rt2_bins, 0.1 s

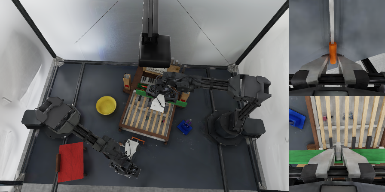R 86 -79 181, -8 2 -100, 24 97 0, 10. L -252 82 29, -16 -5 -99, -32 -94 10, 15. Camera -283 6 998, 43 0 -90, 4 -100 2

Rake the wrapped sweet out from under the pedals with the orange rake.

0 128 128 128 128 128 128 255 129 128 128 128 128 129 255
